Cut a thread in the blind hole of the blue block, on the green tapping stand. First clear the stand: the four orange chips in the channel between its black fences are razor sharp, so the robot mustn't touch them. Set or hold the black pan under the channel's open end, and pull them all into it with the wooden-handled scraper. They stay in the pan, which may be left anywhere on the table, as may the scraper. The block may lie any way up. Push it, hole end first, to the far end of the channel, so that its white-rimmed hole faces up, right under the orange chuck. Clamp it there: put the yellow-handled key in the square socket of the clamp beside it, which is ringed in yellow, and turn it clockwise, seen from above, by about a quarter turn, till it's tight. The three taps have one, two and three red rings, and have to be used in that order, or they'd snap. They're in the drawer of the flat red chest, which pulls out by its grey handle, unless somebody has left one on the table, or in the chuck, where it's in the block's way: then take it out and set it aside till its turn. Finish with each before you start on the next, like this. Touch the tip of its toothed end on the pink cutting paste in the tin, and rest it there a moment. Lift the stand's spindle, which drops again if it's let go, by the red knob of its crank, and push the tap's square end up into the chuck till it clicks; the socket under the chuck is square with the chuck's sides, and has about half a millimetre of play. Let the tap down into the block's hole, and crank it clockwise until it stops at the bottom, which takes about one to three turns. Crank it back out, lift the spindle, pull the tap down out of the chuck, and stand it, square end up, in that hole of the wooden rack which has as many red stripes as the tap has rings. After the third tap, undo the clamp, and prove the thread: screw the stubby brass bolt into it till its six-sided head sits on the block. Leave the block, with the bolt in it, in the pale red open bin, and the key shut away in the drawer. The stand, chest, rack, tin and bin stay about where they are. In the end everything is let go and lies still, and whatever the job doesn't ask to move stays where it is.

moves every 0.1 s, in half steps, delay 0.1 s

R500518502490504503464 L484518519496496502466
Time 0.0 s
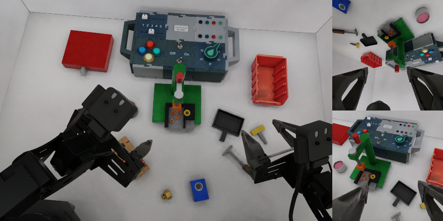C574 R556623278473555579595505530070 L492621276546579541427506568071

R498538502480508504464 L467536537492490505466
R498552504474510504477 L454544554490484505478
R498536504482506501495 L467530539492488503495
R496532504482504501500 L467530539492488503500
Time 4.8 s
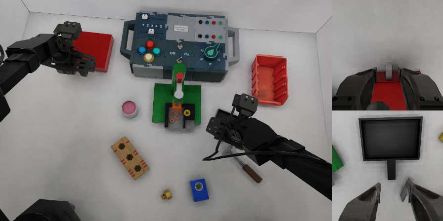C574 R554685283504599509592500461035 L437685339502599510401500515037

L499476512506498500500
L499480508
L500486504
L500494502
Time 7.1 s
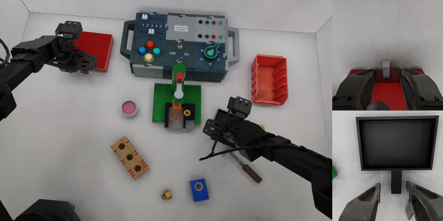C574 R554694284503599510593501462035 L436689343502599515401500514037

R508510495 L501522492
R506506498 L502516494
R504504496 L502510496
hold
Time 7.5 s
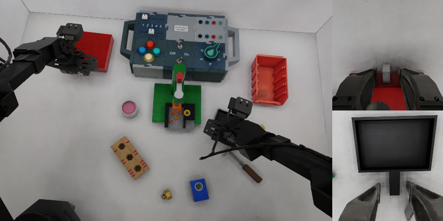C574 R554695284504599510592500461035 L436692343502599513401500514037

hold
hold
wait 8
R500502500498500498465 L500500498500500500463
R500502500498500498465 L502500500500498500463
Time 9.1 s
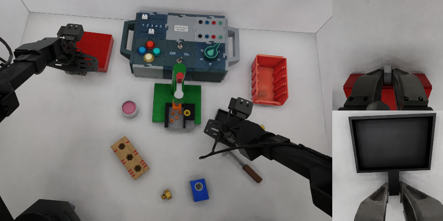C574 R555695284505600509592499461014 L437692342502599513401500513012

hold
hold
hold
hold
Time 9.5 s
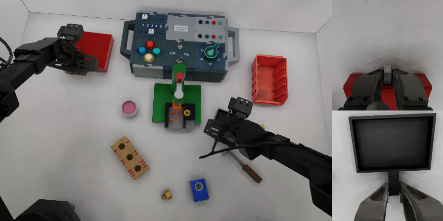C574 R555695284505600509592499461014 L437692342502599513401500513012

R497470492
R495442484
R493446487
R485462461502492502490 L499500490
R479476436500488500490 L496500480
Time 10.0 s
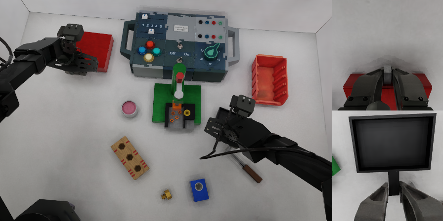C574 R554688282505599509592499461014 L437692342502599513401500513012

R479480440500488500490 L496502476
R473484438500488500490 L495500464
R472486430500488500490 L492502452
R465486421500484500490 L492502447
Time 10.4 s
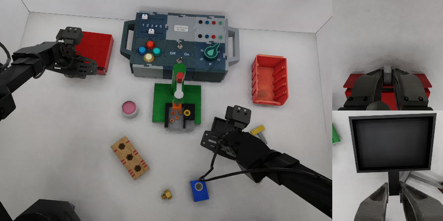C574 R550685273504600509595499468014 L436692339502599514401500513012

R477490444502488500490 L493500460
R463498461502488500490 L495500460
R447508466500486500490 L494502452
R429512464500482500490 L491502445
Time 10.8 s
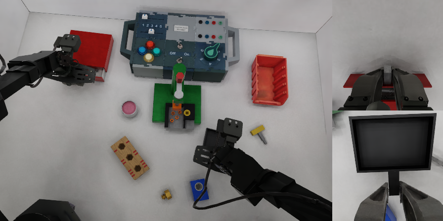C574 R543684265503599510597499475014 L435692332502599514401500513012

R422518482500482500490 L491502443
R420522501500484500490 L491502443
R425524512500486500490 L492502447
R447518510500492500490 L495502458
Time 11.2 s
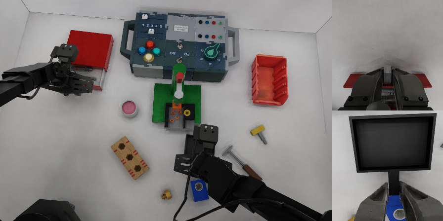C574 R530687262502599510599499486014 L434692324502599514401500513012

R454514508500494500490 L495504462
R459512509500494500490 L495502466
R458510507500494500490 L495502466
R466510505 L496502470
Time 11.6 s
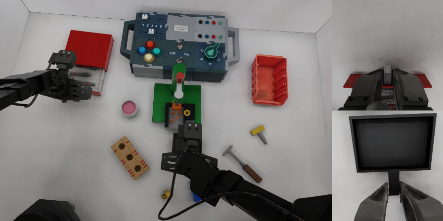C574 R522690264502599510599499490014 L433692319502599514401500513012

R470508504500496500490 L494502474
R474506504502496502490 L496502478
R478504504502496502490 L496502480
R482504501 L494502480
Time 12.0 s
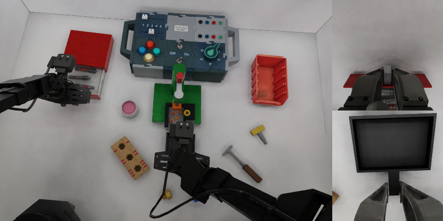C574 R518691265502599510600499492014 L433692317502599514401500513012

R480504502500496500490 L494502478
R480504502 L496502480
R484502501 L497502484
R492500501 L497502486
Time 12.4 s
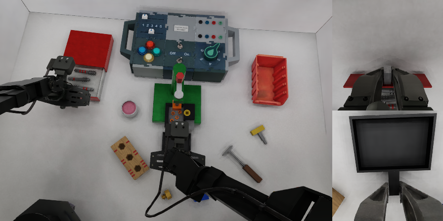C574 R515692266502599510600499494014 L433692315502599514401500513012

R496498498 L497502488
R494498498 L497502488
R496498498 L497502490
R496498498 L497502490
R496498498 L499502490
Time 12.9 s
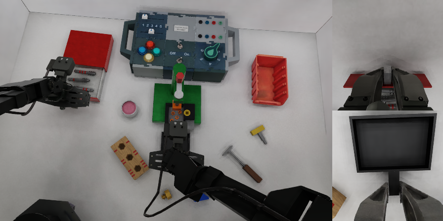C574 R515692266502599510600499494014 L433692314502599514401500513012

L499502492
L500502494
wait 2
R501508512 L500502500500500500520
R502518522502500498490 L500502500500500500520
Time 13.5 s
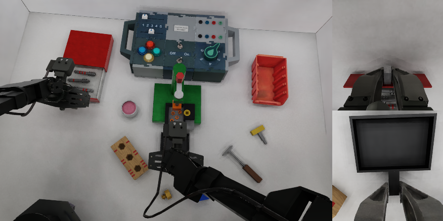C574 R514692265502599510600499494014 L433692314502599514401500513013

R503518538 L500502500500500500516
R504512550
R507506540 L498470502
R508502523 L494440504
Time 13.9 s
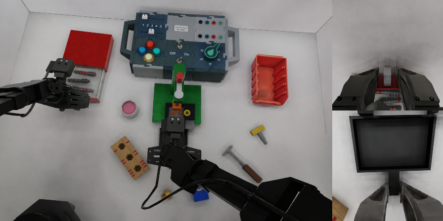C574 R514695270502599511600498495013 L433692313502599513401501513030

R507502507 L497440506
R506502505 L479448512
R506502503 L465454515
R504502506 L441458519
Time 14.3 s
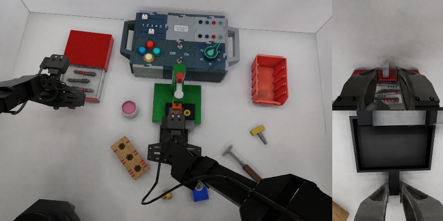C574 R514695272502599511600498495013 L431685312502599511401501514030

R504500504 L436464521
R504502502 L438472521
R504502502 L463478519
L469480519
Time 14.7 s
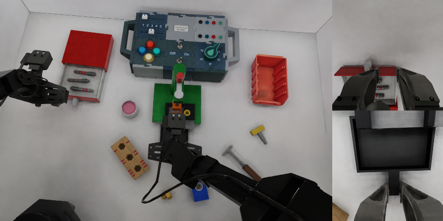C574 R514695272502599511600498494013 L420681313503599511401501513030

L473482518
L469480519
L471482518
L478484520
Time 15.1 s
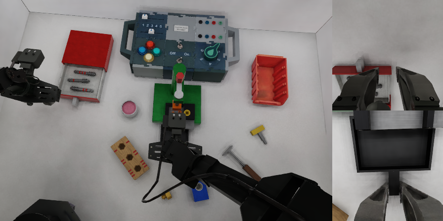C574 R514695273502599511600498494013 L415680313503599511401501513030

L481484518
L481484518
L481486516
L481486516
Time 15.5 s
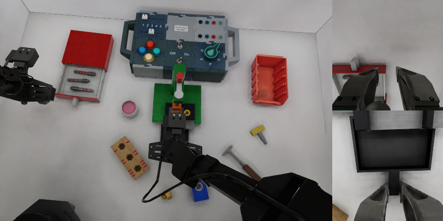C574 R514695273502599511600498494013 L412679314503599511401501513030

L485488517
L493490515
L497492514
L499492514
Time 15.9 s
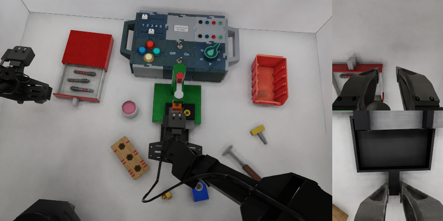C574 R514695273502599511600498494013 L410678314503599512401501513030

L497492514
L499492514
L499496510
L498496506
L500498504
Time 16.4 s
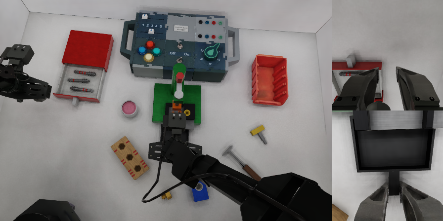C574 R514695273502599511600498494013 L410677315503599513401501513030

hold
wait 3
R500502498500500500523
R500502498500500500523
R500500498500500500519
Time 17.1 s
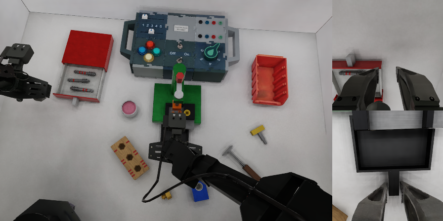C574 R515695273503599511600498494024 L410677316503599513401501513030

R496500496
R496500496
R496500496
R494498497
R494500495
R496500496
R500462494
R507424489
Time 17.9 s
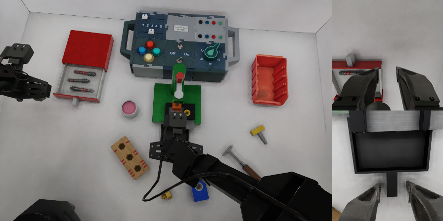C574 R515695273503599511600497494035 L410677316503599513401501513030

R513426489506486503500
R519448490514472505500
R531474487516462503500
R539482489518458501500
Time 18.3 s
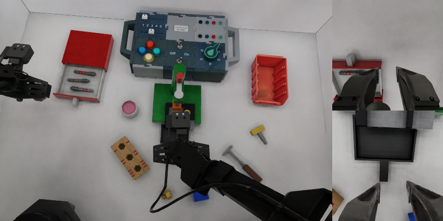C574 R519686271502599515600497505035 L410677316503599513401501513030

R545488488518456501500
R549490488516456501500
R553492486514456501500
R555492483514456503500
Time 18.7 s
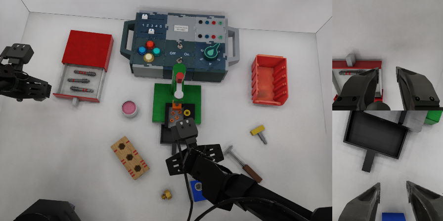C574 R527685269498597524595495531035 L410677316503599513401501513030

R561494481512454503500
R563494481512454505500
R557496481510462505500
R549496482509468507500
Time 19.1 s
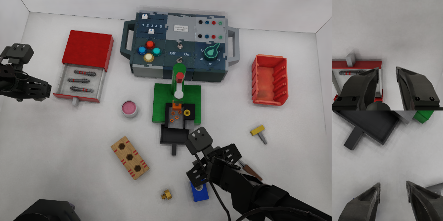C574 R538685267490595530584492554035 L410677316503599513401501513030

R543498480507470507500
R543498480507470507500
R554498477505476510500
R568500474505482510500
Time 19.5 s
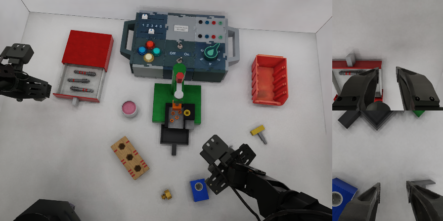C574 R547684265481593531572491569035 L410677316503599513401501513030

R576500472503486512500
R574500470503492516500
R566500469503496516500
R554500472503498516500
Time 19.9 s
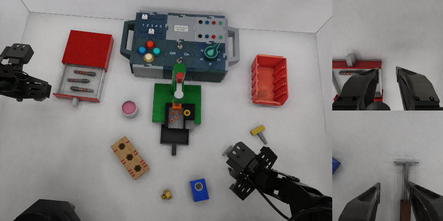C574 R561684263473591533567493574035 L410677316503599513401501513030

R532500477501498512500
R524500480501502512500
R518504476501502512500
R518504476501504512500
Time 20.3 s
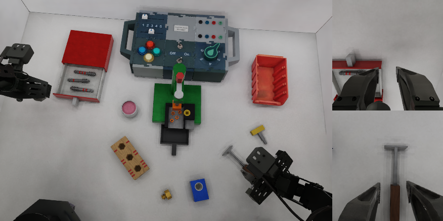C574 R569684261467587536568495573035 L410677316503599513401501513030

R514504481499504510500
R508504481497504510500
R507502481499502508500
R505502484499502508500
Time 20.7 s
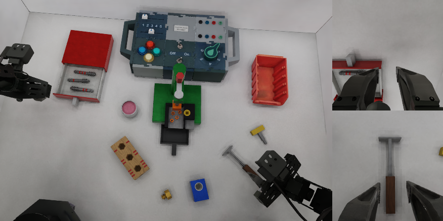C574 R573684259465586538569496572035 L410677316503599513401501513030

R505502484499502508500
R501504484499502508500
R497502486498500506500
R491502487497500506500
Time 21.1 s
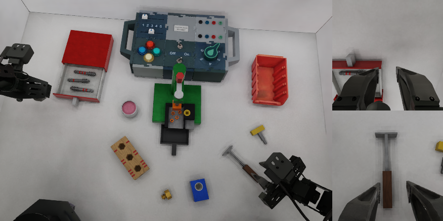C574 R576684259464585539570497571035 L410677316503599513401501513030

R489502487496500504500
R491502489496502504500
R489502491
R491502493
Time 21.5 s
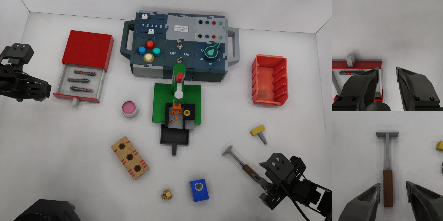C574 R575684258463584539570498571035 L410677316503599513401501513030

R491502493
R496500496
hold
hold
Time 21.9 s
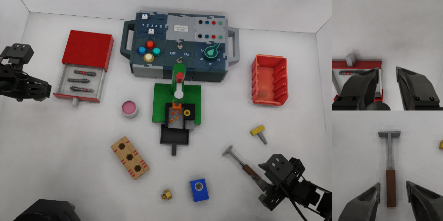C574 R575684257462584538571500571035 L410677316503599513401501513030

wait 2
R498516498
R498528498
R498532498
R498522500
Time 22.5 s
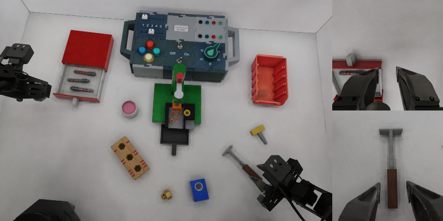C574 R574687257462584538570499571035 L410677316503599513401501513030

R498518500
R498516502
R498518502
R500516504500498502500
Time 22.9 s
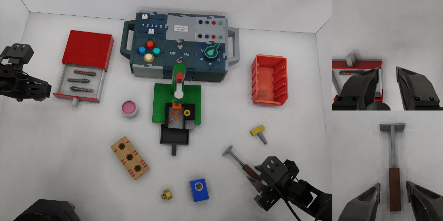C574 R574690256462585538571500571035 L410677316503599513401501513030

R500518502
R502518506
R505512508
R507506509
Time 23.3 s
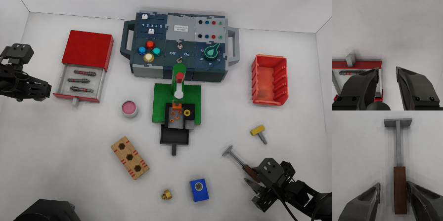C574 R573694255460584536570502571035 L410677316503599513401501513030

R507500511
R507500511
R505500510
R507500509
